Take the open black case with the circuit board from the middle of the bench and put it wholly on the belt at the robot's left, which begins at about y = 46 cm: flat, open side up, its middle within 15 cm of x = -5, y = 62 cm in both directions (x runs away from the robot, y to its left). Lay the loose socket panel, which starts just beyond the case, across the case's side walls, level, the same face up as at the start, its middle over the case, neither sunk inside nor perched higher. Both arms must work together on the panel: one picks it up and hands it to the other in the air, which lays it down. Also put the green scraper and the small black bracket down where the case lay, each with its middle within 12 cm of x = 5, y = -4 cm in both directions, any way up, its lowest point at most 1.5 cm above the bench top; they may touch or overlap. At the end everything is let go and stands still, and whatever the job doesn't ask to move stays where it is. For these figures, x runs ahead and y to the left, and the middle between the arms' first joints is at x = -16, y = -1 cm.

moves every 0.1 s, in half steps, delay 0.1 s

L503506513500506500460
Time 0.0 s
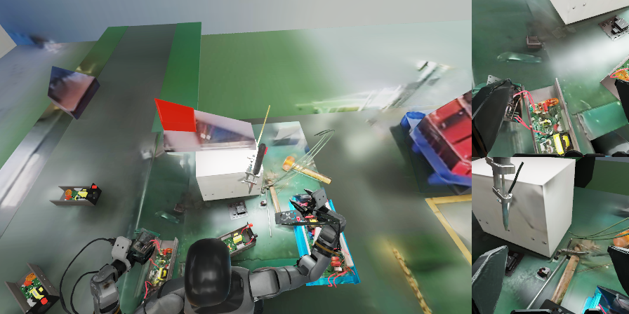C552 R561702358443529577581505558082e561707289 L413705309526558577596496471082e409702246

L504512524501510498460
L508526554501524496466
L508536575501532496485
L528556578503544497495
L545572569503550497500
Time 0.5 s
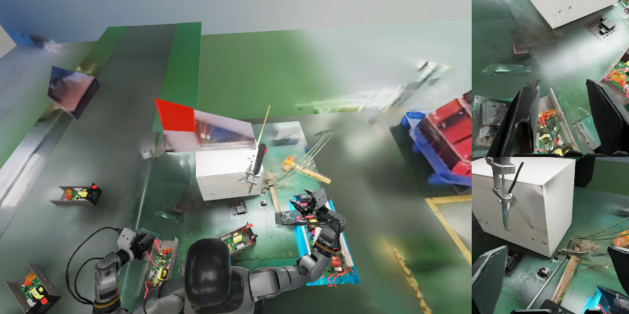C552 R561702358443529577581505558082e561707289 L416710320543556571588493453035e407702250

L583586538503558497500
L611594512503564497500
L629594484503562497500
L637590470504560499500e500520515
L642582459506554502500e502520517
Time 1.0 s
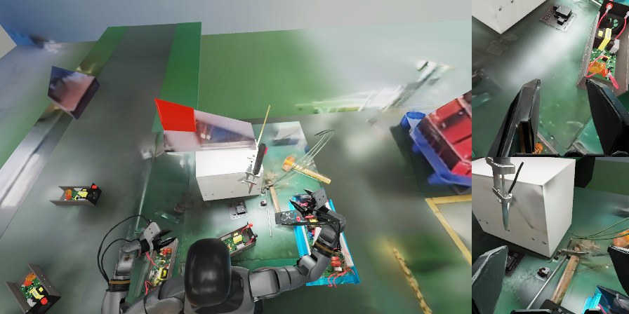C552 R561702358443529577581505558082e561707289 L437730323570553548561490421035e405706257

L645576455505550504500
L646564451506536508500
L646560445503526511500
L636550444501512513500
L623544447500506516500
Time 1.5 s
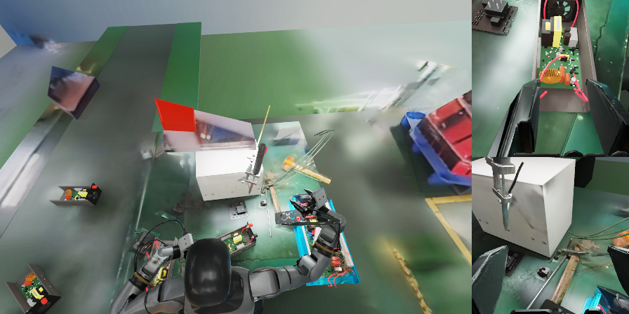C552 R561702358443529577581505558082e561707289 L467743315577555533541497409035e407713263

L591550457498502514500
L565556466499504512500
L534552481500504508500
L522538494
L511518499
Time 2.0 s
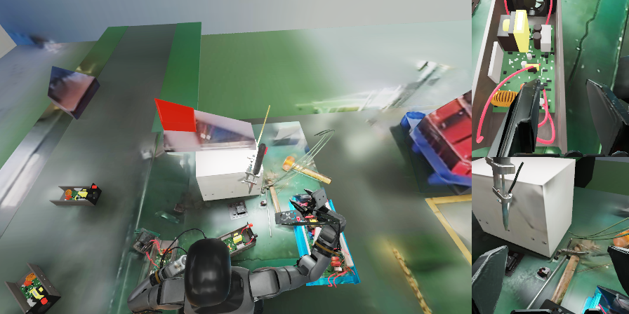C552 R561702358443529577581505558082e561707289 L480753310573561531541498409035e412724269

L510500501
L509492498
L508490500
L508490500
L506490500
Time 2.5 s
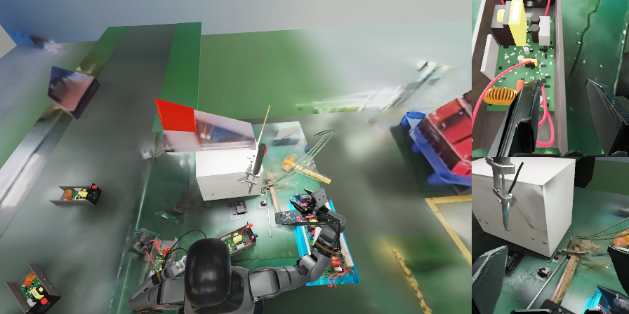C552 R561702358443529577581505558082e561707289 L480756310572562531541498409035e413725269

L506490500
L504492499
L502496499
hold
hold
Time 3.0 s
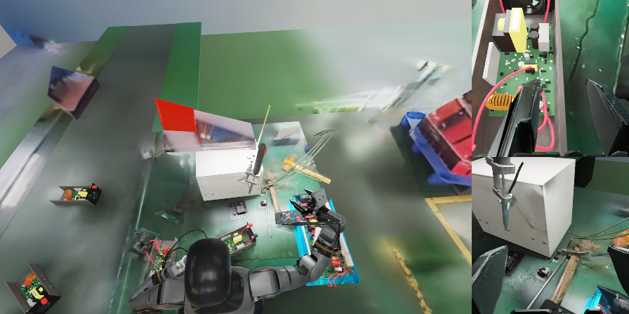C552 R561702358443529577581505558082e561707289 L481754310573560531540499408035e413725269

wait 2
L505514504
L511526505
L516544509498498499500
L520552510
L518548509
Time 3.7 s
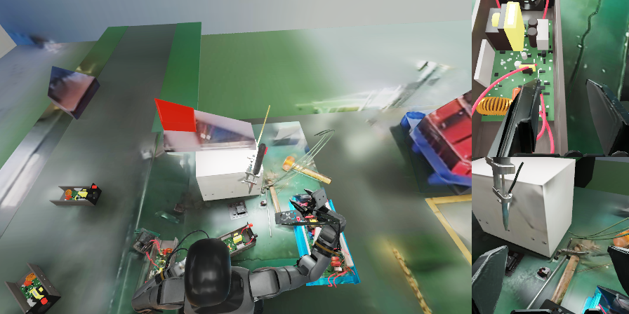C552 R561702358443529577581505558082e561707289 L484760311573560531540498409035e415727270

L515538506
L508522502
L504510501
L502502501502500501466
L501500502502498501465
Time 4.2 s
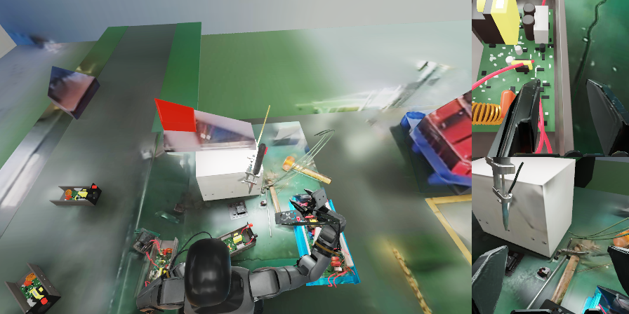C552 R561702358443529577581505558082e561707289 L486765312573561531540499409028e418730270

L502500501500498500480
hold
hold
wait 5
L502482501
L502466501
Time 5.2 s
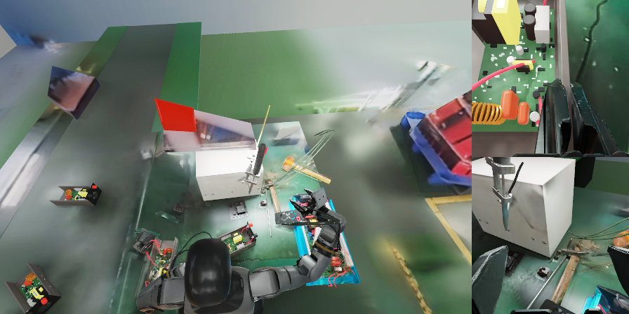C552 R561702358443529577581505558082e561707289 L486765312572561532541500409002e418730271

L499434504
L499408510
L488384534507502491499
L483372555510504486499
L459382582508506486499
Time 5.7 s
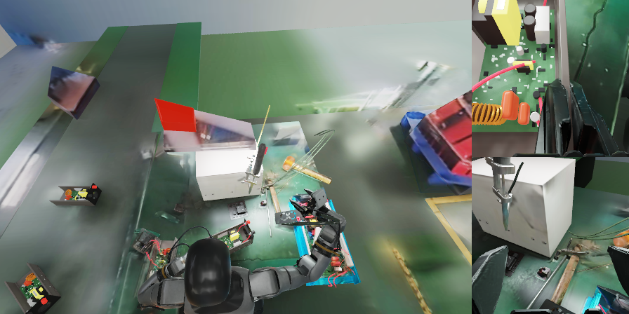C552 R561702358443529577581505558082e561707289 L481751315570565530541498409002e416727276

L437400599506504487499
L411414604504498487499
L398414607508490486499
L381412585512482487499
L370412566515476490499
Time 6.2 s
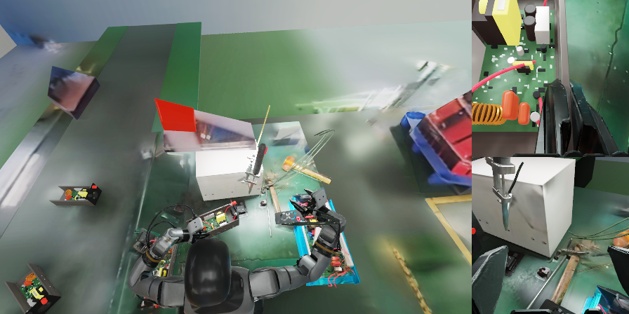C552 R561702358443529577581505558082e561707289 L464739331572564528543491410002e409717282

L353414542516468494499
L349414527518464497499
L348412510519460499499
L348408501521458500499
L346410495522456504499
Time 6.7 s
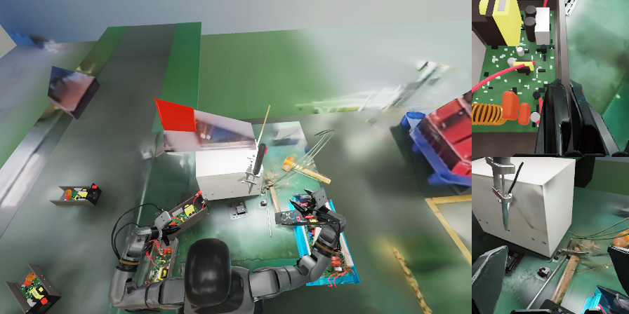C552 R561702358443529577581505558082e561707289 L429730332560566545568488427002e404706269

L341414491525452509499
L337426480522448512499
L336438471520446512499
L339456459518442511499
L341470452517436513499
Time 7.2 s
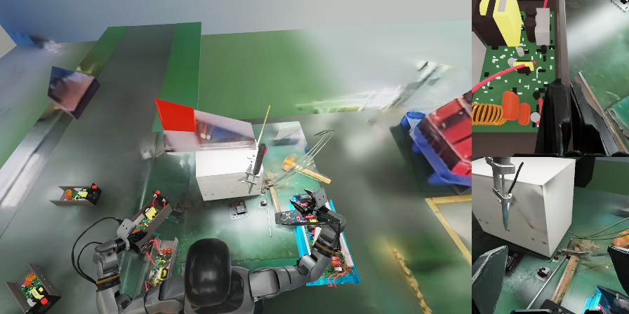C552 R561702358443529577581505558082e561707289 L399724325538567564589492455002e404703259

L348490441515432513499
L354504437515432514499
L362522430513428514499
L369534424510428515499
L381546421508428515499
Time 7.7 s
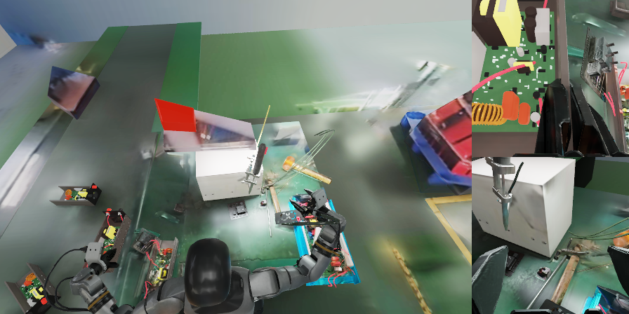C552 R561702358443529577581505558082e561707289 L370732309498566575600496506002e408709252

L386550418508428517499
L396550427508434517499
L400546433506440516499
L416540450506454516499
L428538459503464518499
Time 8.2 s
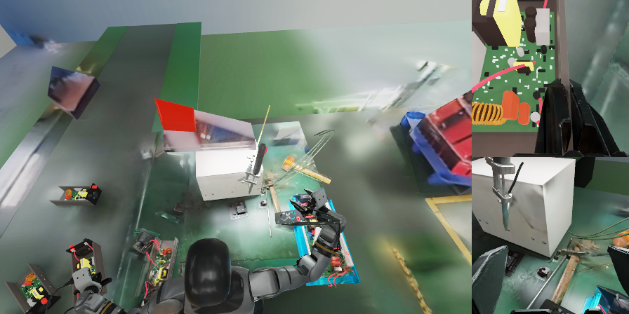C552 R561702358443529577581505558082e561707289 L350753289457566561581498558002e413719252

L451534476504480516499
L461528489502490517499
L473518501502500515499
L478514504500502515499
L485510502499502510499
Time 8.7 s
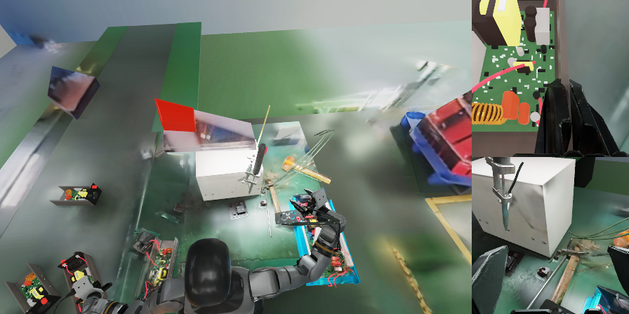C552 R561702358443529577581505558082e561707289 L345764286449563558575500567002e412721257

L490508499498502508499
L490502499
L492502498
L495502496
L495500496
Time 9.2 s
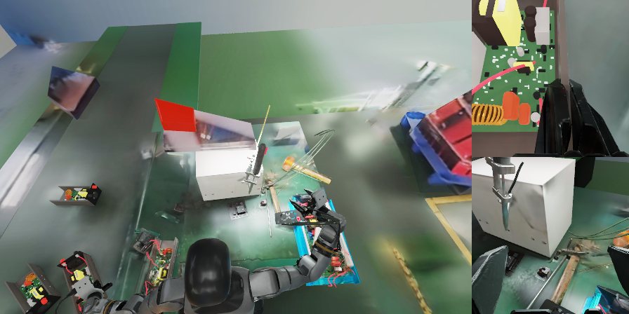C552 R561702358443529577581505558082e561707289 L343765287447561559576502565002e411720260

L497500497
L497500497
L497500497
L497500497
L497500497
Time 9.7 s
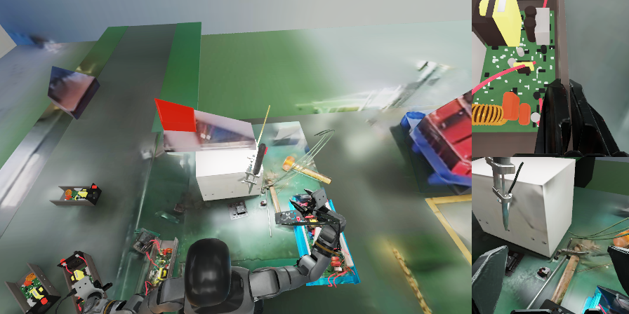C552 R561702358443529577581505558082e561707288 L343765287447561559576502565002e411720260

L497500497
R489504501498502499482 L497500497498498501533
R476510504495504496482 L497500497498498501533
R448520506489506495489 L497482495500500500523
R428528507483508493500 L497466495499500502505
R400550510479512492500 L502440494
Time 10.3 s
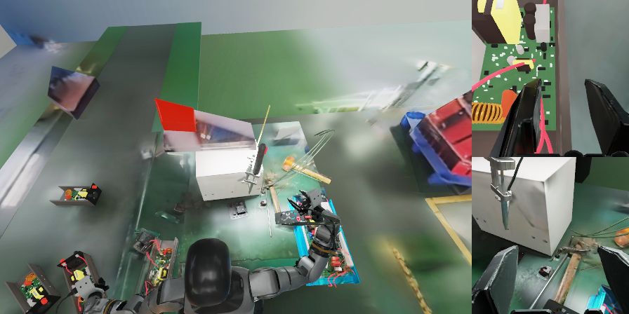C552 R556704359446533577583506555065e560710288 L343765286447562558576504565033e411720259

R385566512478514490500 L505422495
R375580515484512489500 L516408502506504502500
R377586516491510489500 L526408509506508500500
R384596515491512489500 L553426527506522500529
R390596515493512488500 L574442541509532498529
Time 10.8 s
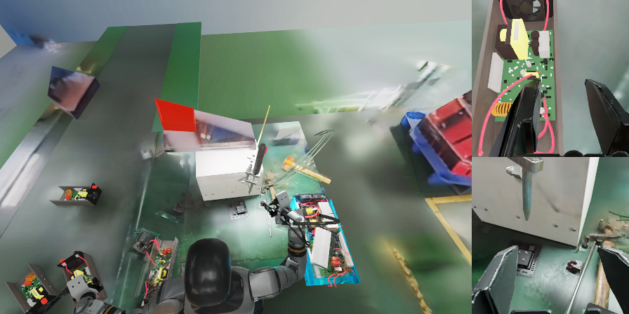C552 R531721362455546576588508547065e550722292 L347750285449562559578505563039e414720249

R396600508488514484500 L602456557509546498517
R400602501483514481500 L620458569508554500500
R416600495479514480500 L633460574508562500500
R426590496478510481500 L641464576508566500500
R448576506485506486500 L644466571507568498500
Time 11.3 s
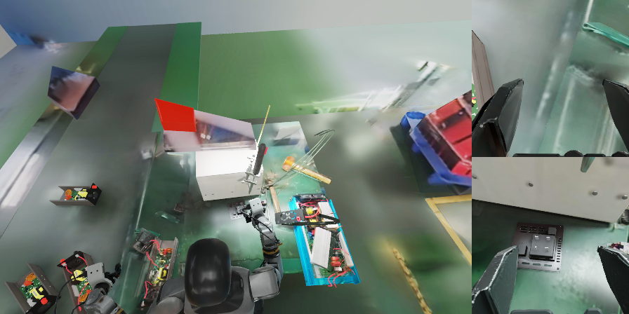C552 R510746362470562573594504535065e532733292 L373741300478559578597502525062e419720242

R461566514493502490500 L647468568507568498500
R476544518 L647470560505570497500
R479532515 L649472554505572497500
R486516506 L648476549503572497500
R485506502 L649480547503574497500
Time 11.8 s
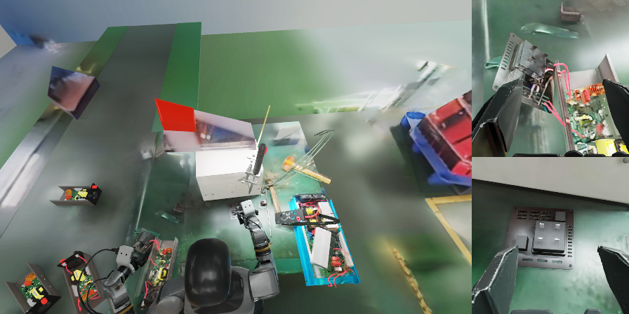C552 R507756364475566571595501533065e528735292 L401736313517557581598501478062e418719242

R485500500 L648484549504570495500
R485498500e503498503 L646490551504568495500
R488498499e503498503 L630498548502556494500
R484498498 L612506546498546493500
R487496501 L589510537496534493500
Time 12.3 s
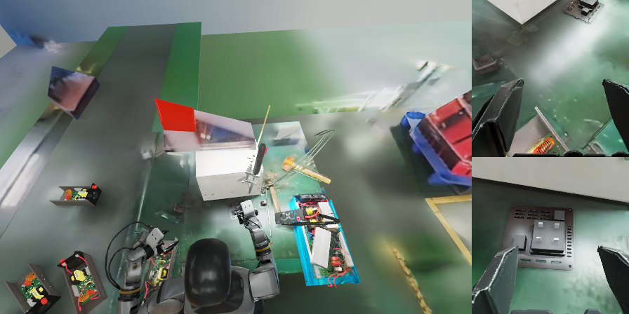C552 R506756364475566571595500533065e528735292 L431732326556554563574503433062e411718254

R494498500 L574512533495528495500
R498498501 L549512524495518495500
L534508518495512496500
L514504508497504497500
L503500505
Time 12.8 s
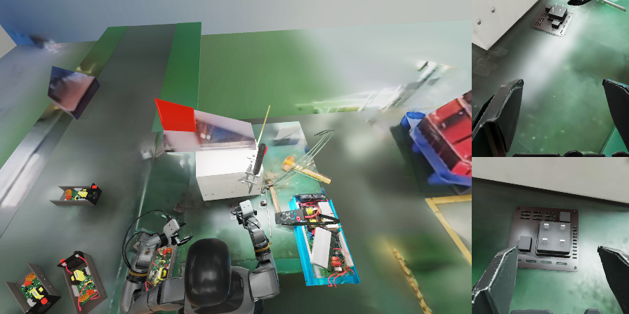C552 R505756364474565571594500534065e528735292 L445734332567554551560500420062e409718266

L497496503
L497496503
L496494505
L496494505
L497496503
L497494503
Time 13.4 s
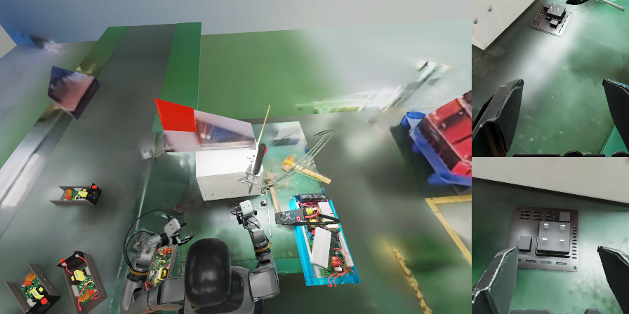C552 R505756364474565571594500534065e528735292 L446735332568554550560499420062e408718266

L497496503
hold
hold
hold
hold
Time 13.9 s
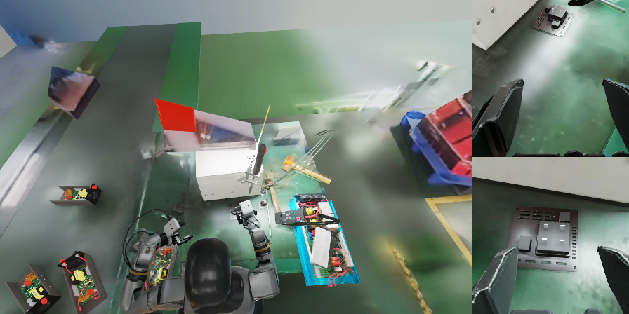C552 R505756364474565571594500534065e528735292 L445734332568553551561499421062e409718266

R497508503
R496518507
R492534514
R490546520498498499500
R490550522
R490550520
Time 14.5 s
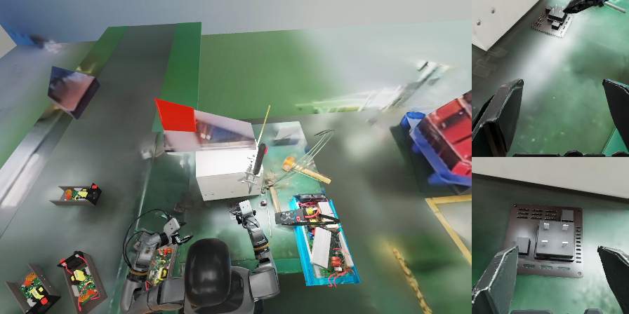C552 R504763368474566571594501534065e527734292 L445734332568553551561499420062e409718266

R491540516
R490530512500498500500
R494516507
R496508501
R496502501502498501460
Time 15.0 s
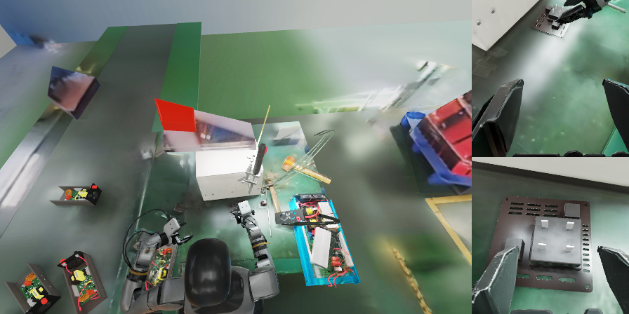C552 R503769370474566570594501534065e526734294 L445734332568553551561499420062e409718266

R496500501502498501460
R496500499500498500460
R499502498500500500460
R499502498500500500460
R499500498500500500460
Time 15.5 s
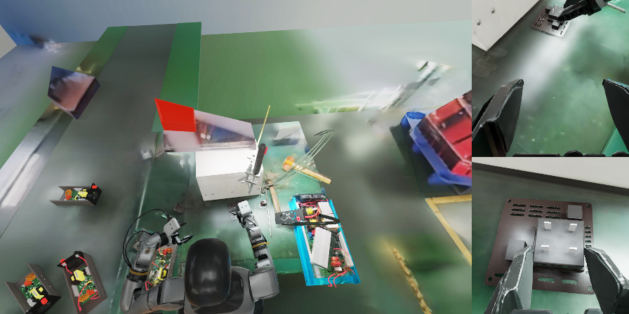C552 R503769370473565571594501535041e526734294 L445734332568553551561499420062e409718266

hold
hold
hold
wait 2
R501490496 L513502499500506500500
R502478494 L523504498500510500500
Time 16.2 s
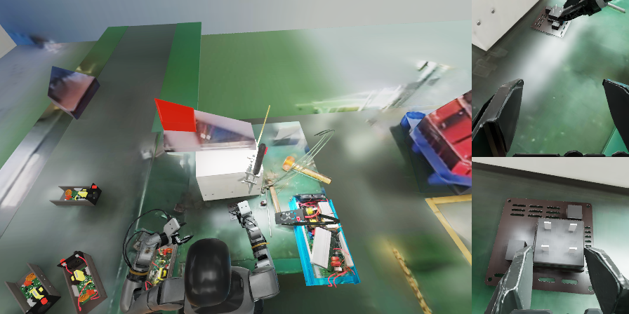C552 R502769369473566571594501535041e527734294 L446734333568553551560499420062e409718267

R499462487500492500490 L540512497498518499500
R498452483500486500490 L551518495498522499500
R494458478500470500490 L560520494498526499500
R483470472499454502490 L560522494498526501500
R479484469498442501490 L560522492498526501500
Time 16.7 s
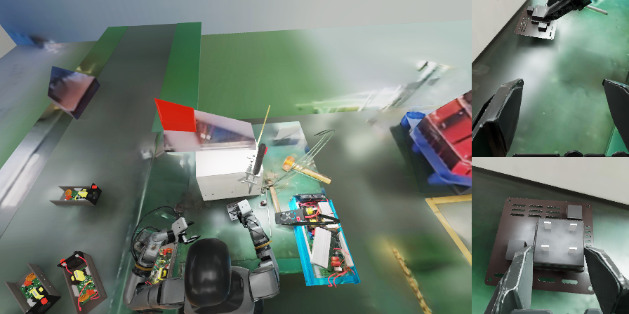C552 R502761366464566566587499549041e532732294 L456735333576552540547500412062e410720273

R474488468499434504490 L558524491498526501500
R470488465499430504490 L557524491496524501500
R470482467501430504490 L554522492495524503500
R466476464501430504490 L543520493497520503500
R468474458501430504490 L533518493497516503500
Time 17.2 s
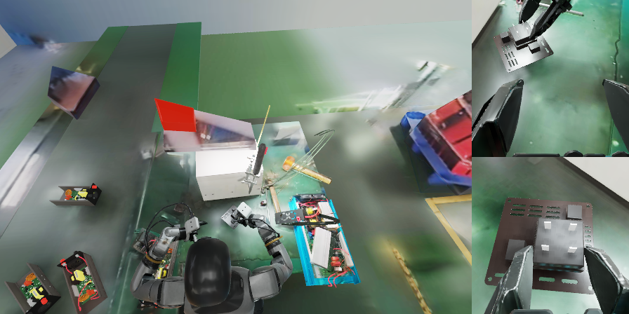C552 R497759358438566541556501583041e542727297 L467738332581552527532500405062e412722280

R468470452501430502490 L518514495498508501500
R469468448501430502490 L509506496
R469464446501432502490 L503502497
R472464444502436501490
R477466450502444501490
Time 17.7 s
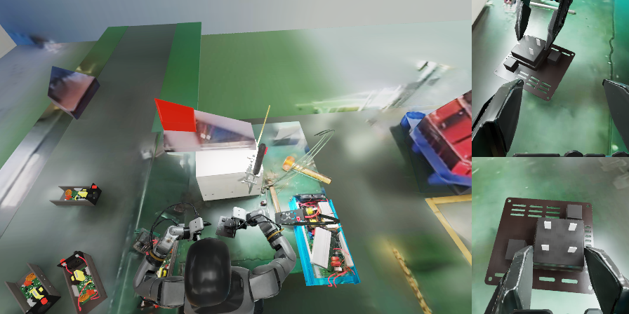C552 R489754346424565502505503600041e544721302 L470740332582553523528499404062e413722282

R479468457502450501490
R482470468503458503490
R484474475503466503490
R490480485501478502490
R492482492502486501490
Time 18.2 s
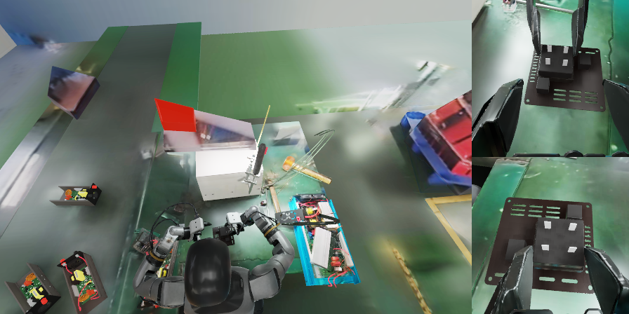C552 R483749335428565474469503595041e543719306 L470740331582553523527499404062e413722282

R495484503502494501490e505482514
R498484508e505484512
R499486510
R499488512501502504490
R501488513503504505490
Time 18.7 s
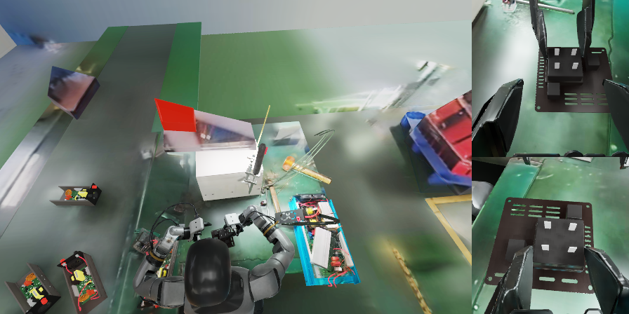C552 R483749333430566471464504593041e543717308 L470740331582553523527499404062e413722282

R500488515503504505490
R499488512
R502490509
R500494506
R501496504
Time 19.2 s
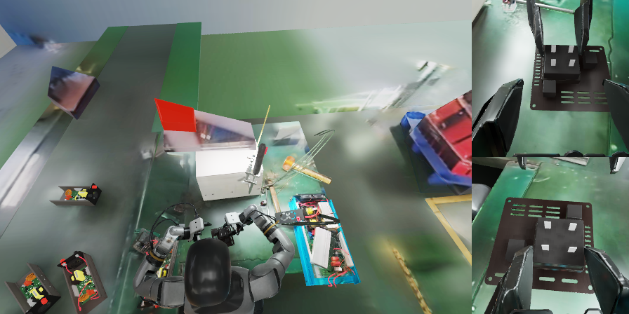C552 R483748334429564472465502594041e543717308 L470740331582553523527499404062e413722282

hold
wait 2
L506508502
L513516504500504500500
L525530507
L532542511500506500500
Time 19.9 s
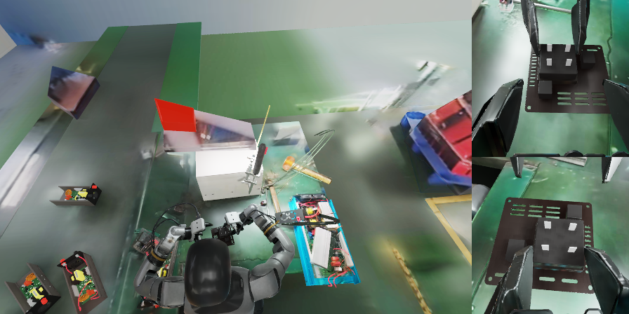C552 R483747335429564473466502594041e543717308 L472741331582553521526499403062e414723283

L537546510
L535544510499504502500
L527532507
L519524505
L510514503
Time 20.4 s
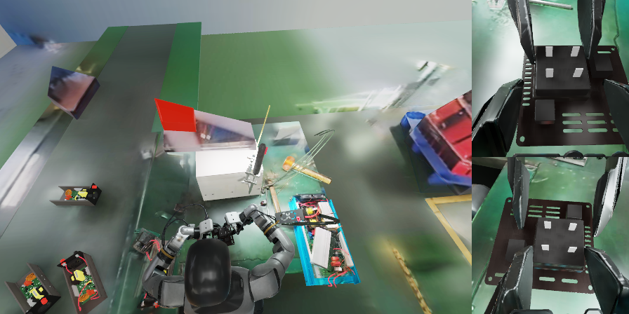C552 R483747335429564473466502594041e543717308 L479749333583553519523498403062e419727286

L506506502
L502502501500500500460
L502500501501500498460
L502500501501500498460
L502500501501500498462
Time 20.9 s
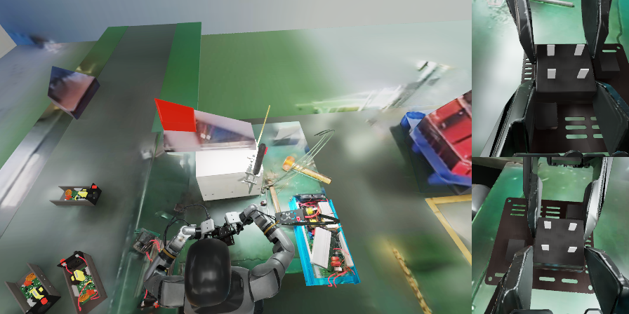C552 R483747335429564472465502594041e543717308 L480750334582554519523499403040e419728286

L502500499500500500462
L502500499500500500462
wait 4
R500500500500500500521
R500500500500500500521
R500500500500500500518
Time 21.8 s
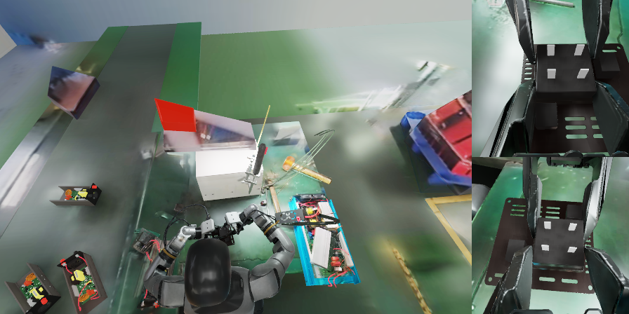C552 R483747335429564473466502594049e543717308 L480751334582553519523499403040e419728286

hold
hold
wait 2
R510492503 L482498499
R519484505 L464498494
R544464514500504500500 L438488497501486498490
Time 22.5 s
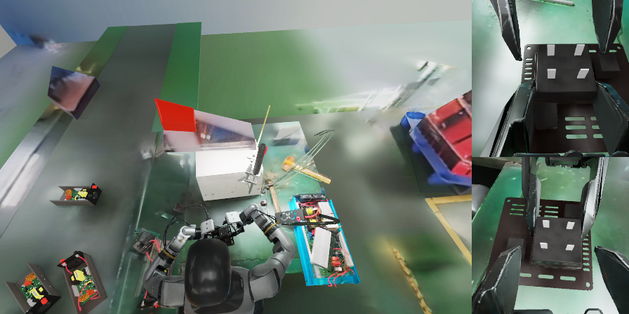C552 R484746335428564473466502594060e545715307 L477751333581555519524499403040e418727284

R563450520500506500500 L425478502501474496490
R592444521499526504500e565450468 L405462513501454496490
R609448518500544508500e579448441 L394452524503442497490
R611458512499554510500 L382446528503432497490
R591462509501552513500 L377444526505426497490
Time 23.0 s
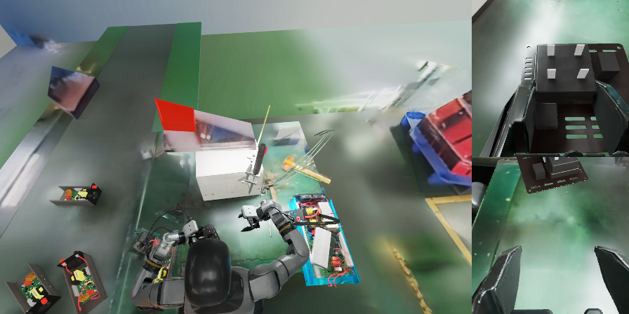C552 R505737339424564489488502599060e555707301 L456747334571555544554497416040e412723271

R576464511501546511500 L367444517504424499490
R568468510502540509500 L359444509504424499490
R549476510502528507500 L350448496504424501490
R537484508501520504500 L344450486506424500490e513504454
R521492506501512502500 L342456473504424501490e516506459
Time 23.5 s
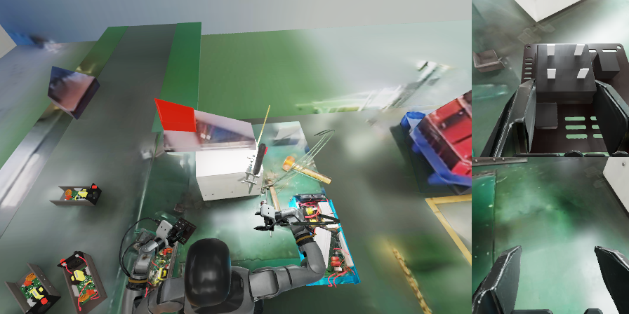C552 R517732341420559509513502599060e562702290 L429739335540555574589498454040e411721259

R516500502500508500500 L337458465504426501490
R513504499 L339468453501426502490
R511504499 L338474447502426499490
R511506499 L340484435501426498490
R511506499497504497500 L341492429501426498490
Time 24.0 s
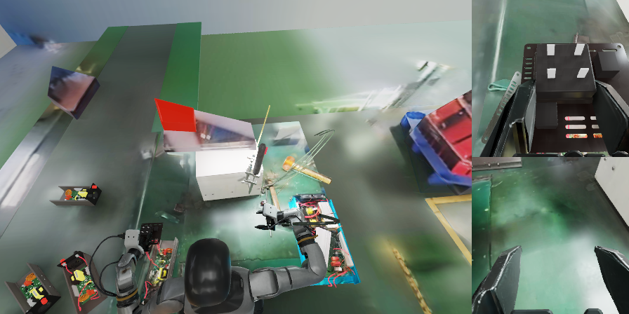C552 R518730341419558512516501599060e563702289 L393731325490553584599499512040e414722253

R509506498 L344504419498424499490
R504504499 L344512413498422501490
L350520406498422499490
L355528402498422499490
L360534397498424499490
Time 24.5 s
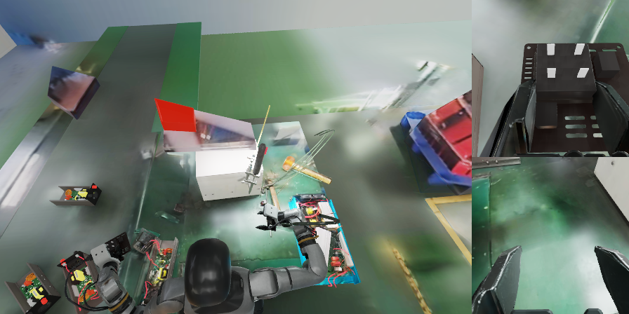C552 R519731341420559513517502599060e563702288 L365734310452554569581498558040e415723253

L365538396498424501490
L373542396496428501490
L382542401495432503490
L401542414493444502490
Re501490502 L418546428493454502490
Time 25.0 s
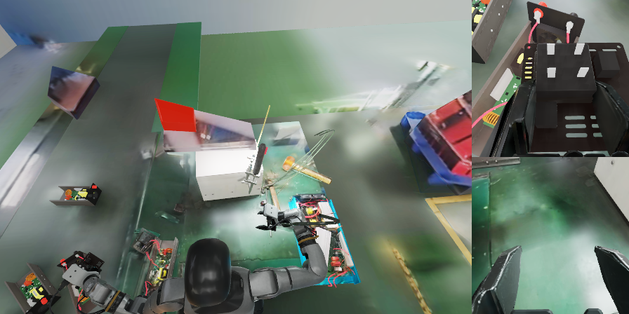C552 R519731341420559513517502598060e563701288 L339743291425555536541497591040e413724259

Re501490502 L445550450493470502490
L464552465493482504490
L480548482493492504490
L486536490495498505490
L491522495495502505490
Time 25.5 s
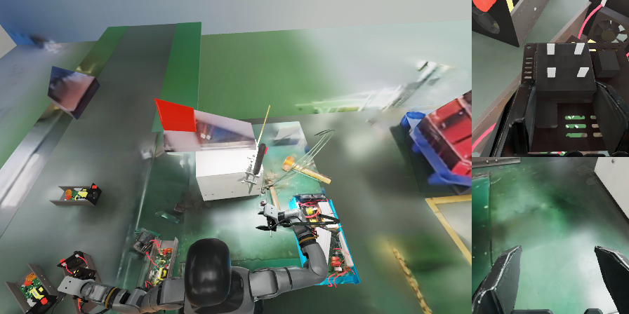C552 R520731341420559513517502598060e563700288 L331756282420557519521498598040e411722265

L492512498495502505490
L496508499493502502490
L499508498494502500490
L501506498494504498490
L502506499494502498490
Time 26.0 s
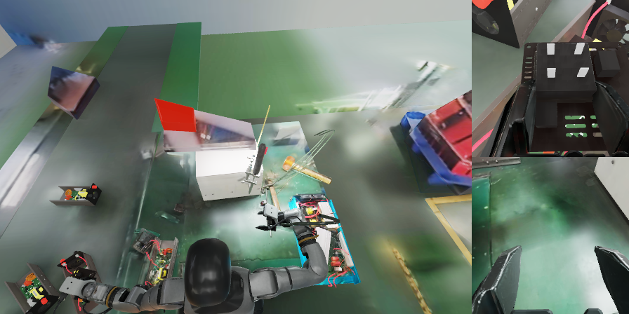C552 R519731341420559513517502598060e563700288 L329758282418554519521498598040e410722266

L502506499494502498490
L502506499494502498490
L502506499
L502504499
L502504499
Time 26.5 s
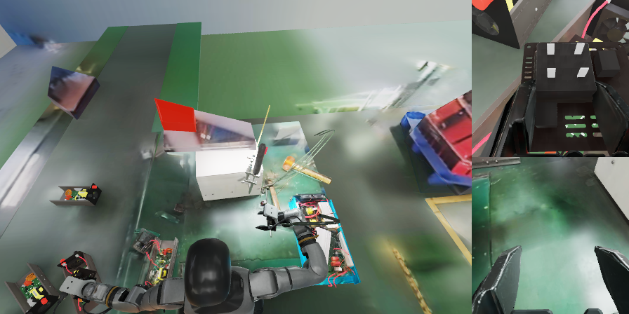C552 R519731341420559513517502598060e563700288 L329758282418554518522500598040e410721267

L502504499
L502504499
L502504499
hold
L502502499501500498534
L501502498500500500534
L498500499500500500529
L497498495499498502509
L497498495
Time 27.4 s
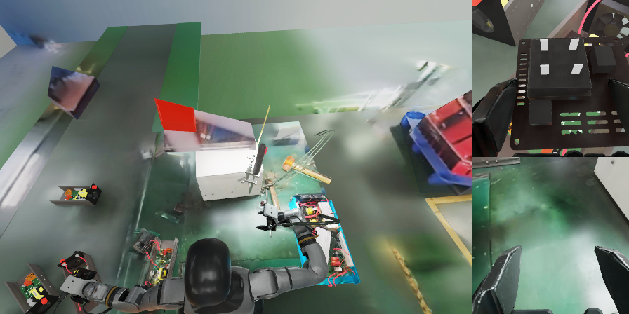C552 R519731341420559513517502598060e563700288 L330759283419555520524500597071e410721266

hold
hold
L499484498
L501470498
L504440507
